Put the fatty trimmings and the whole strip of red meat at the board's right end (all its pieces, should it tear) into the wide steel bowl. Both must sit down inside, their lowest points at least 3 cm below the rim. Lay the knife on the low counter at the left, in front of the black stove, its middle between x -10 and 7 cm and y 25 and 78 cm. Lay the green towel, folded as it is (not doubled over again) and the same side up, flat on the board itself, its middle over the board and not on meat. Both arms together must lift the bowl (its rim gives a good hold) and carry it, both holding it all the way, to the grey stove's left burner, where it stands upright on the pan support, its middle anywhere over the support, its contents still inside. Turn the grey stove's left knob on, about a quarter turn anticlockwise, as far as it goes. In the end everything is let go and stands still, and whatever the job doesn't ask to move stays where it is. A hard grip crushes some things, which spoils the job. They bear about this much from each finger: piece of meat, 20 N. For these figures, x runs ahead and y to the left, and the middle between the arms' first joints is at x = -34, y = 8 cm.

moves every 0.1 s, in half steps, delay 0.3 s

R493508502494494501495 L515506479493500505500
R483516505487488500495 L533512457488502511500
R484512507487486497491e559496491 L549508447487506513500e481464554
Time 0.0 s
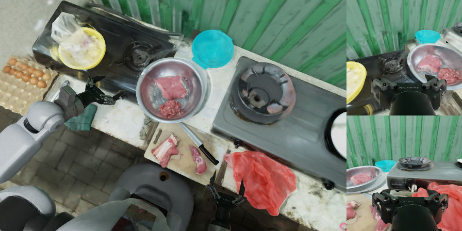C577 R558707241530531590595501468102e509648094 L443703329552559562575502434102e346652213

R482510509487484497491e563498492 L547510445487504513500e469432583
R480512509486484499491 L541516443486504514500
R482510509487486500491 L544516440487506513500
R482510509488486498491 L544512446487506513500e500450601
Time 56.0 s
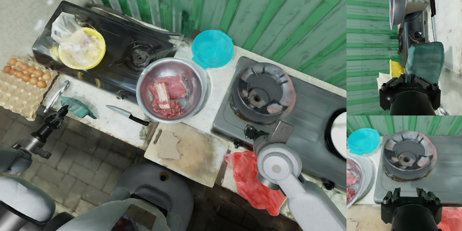C577 R579693281519589542591500458046e611615171 L381734314550521584489598482013e345628255

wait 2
L528494494500506500500
L554488490500514500500
L567484490500518500500
L567484490500518500500
L569484489500518500500
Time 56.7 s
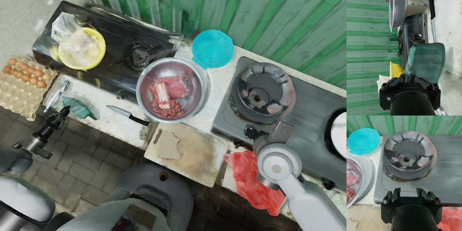C577 R579693281519589542591500458046e611615171 L385734313553521582488598483013e345627255

L570484490500518500500
L567482490501518498500
L567480488501518498500
L567482485500518500500
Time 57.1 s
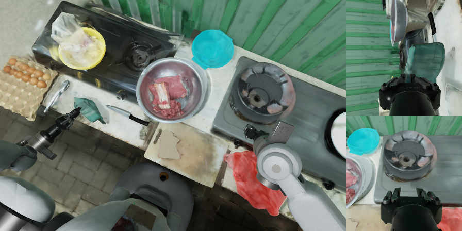C577 R579693281519589542591500458046e611615171 L399731310564521574486598484013e346624257

L568478486500518500500
L566476482500520500500
L563472477501524498500
L561472475501524498500
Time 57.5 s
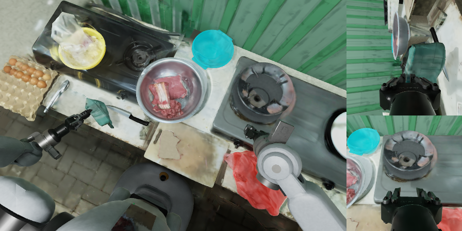C577 R579693281519589542591500458046e611615171 L414728307574521564484598487013e346622258

L536482488500514500500
L537480483498516499500
L551476469498524499500
L537478483501516498500
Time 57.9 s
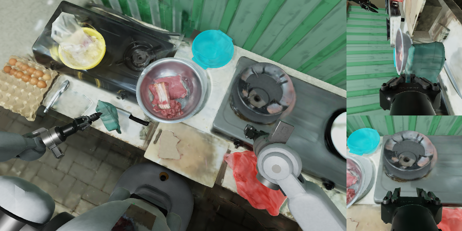C577 R579693281519589542591500458046e611615171 L426724302583521552482598490013e346618259

L534476481500516500500
L545472467499526502500
L536474481501518498500
L535476479500516497500
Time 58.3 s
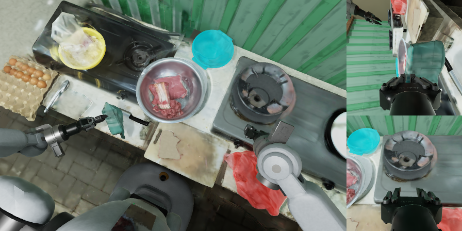C577 R579693281519589542591500458046e611615171 L434720297589521540481598492013e346615259

L546474465498524499500
L535476482500516500500
L536478481500516500500
L548476464500526500500
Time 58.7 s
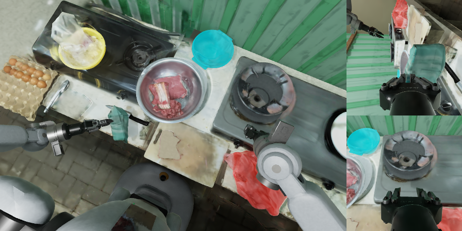C577 R579693281519589542591500458046e611615171 L442716291595521525480598495013e346612260

L552470468501526498500
L552476471500522500500
L558478464500522500500
L562476462500524497500
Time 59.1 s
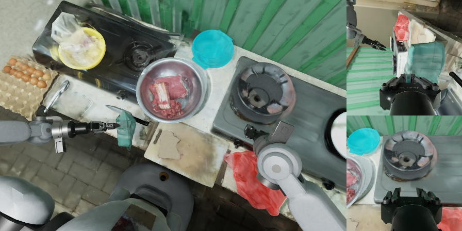C577 R579693281519589542591500458046e611615171 L451711285597521510479598498012e346610260

L563480464500516497500
L565484468500510500500
L564484462498510499500
L565486465500508497500
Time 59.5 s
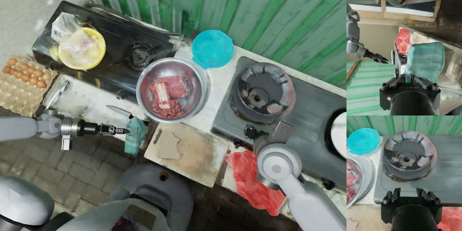C577 R579693281519589542591500458046e611615171 L462708277598521494479598502012e346613260

L565492465500508497500
L565492465500508497500
L563492467498510499500e500560482
L565494465498510499500e501568477
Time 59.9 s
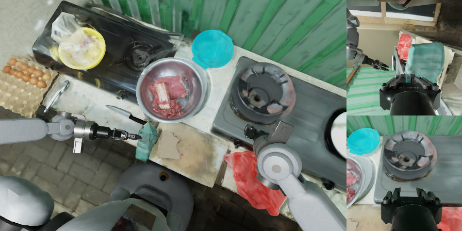C577 R579693281519589542591500458046e611615171 L474706272597522489479598503012e346617259

L561494470501506498500
L560496464500508500500
L565494465498510499500
L562492468500508497500
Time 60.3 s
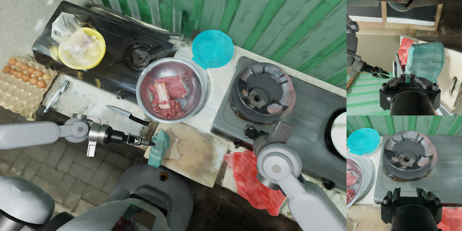C577 R579693281519589542591500458046e611615171 L489706264596521483479598504012e347632257

L561496467500508497500
L562498462498510499500
L561496467500508500500
L559498468500508500500
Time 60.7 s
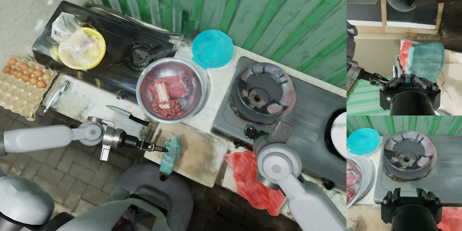C577 R579693281519589542591500458046e611615171 L501706258595521477480598506012e351645255

L562496462498510499500
L560498464500510500500
L561500467500508500500
L561500467500508500500
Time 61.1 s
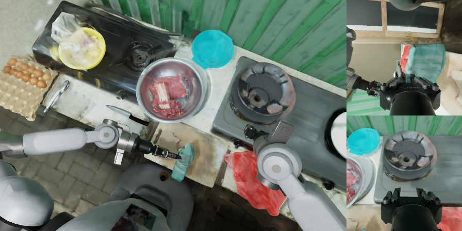C577 R579693281519589542591500458046e611615171 L514706251594521471480598507012e358658255

L559500466500508500500
L559500468500508500500
L560502464498510499500
L558500467498510499500
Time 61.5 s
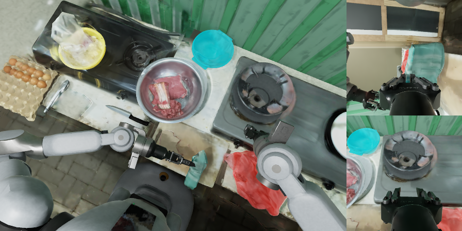C577 R579693281519589542591500458046e611615171 L527706244592521466481598508012e369670256

L558506467499508502500
L561510467500508500500e565526522
L558510467500510500500e564520526
L542528480502506501500
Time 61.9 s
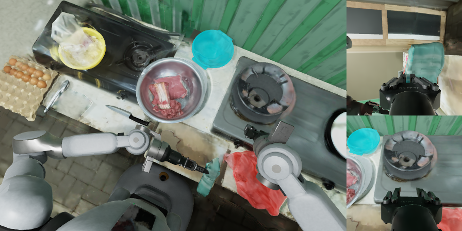C577 R579693281519589542591500458046e611615171 L540706237590520461482598509012e381679257

L528544484
L504562495
L489564507497500503504
L465554523499500507500e481480520
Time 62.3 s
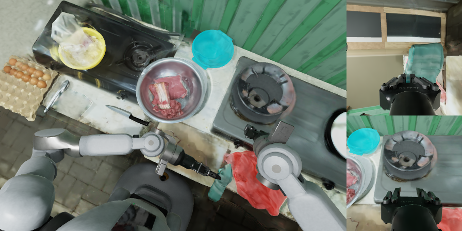C577 R579693281519589542591500458046e611615171 L551709232588520457483598511012e392683260

L449536534e465466531
L448530545503500505500
L449532541504498508500
L452530540505498507500
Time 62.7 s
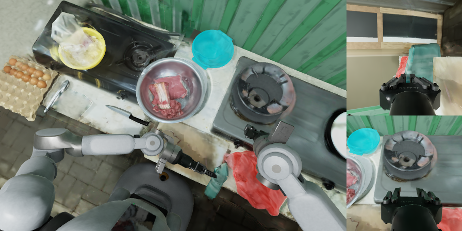C577 R579693281519589542591500458046e611615171 L547719235587522456481598510012e391683261

L455528543503496505500
L456534547504494508500e474468520
L456534544504496511500e475466521
L458532546502496510500
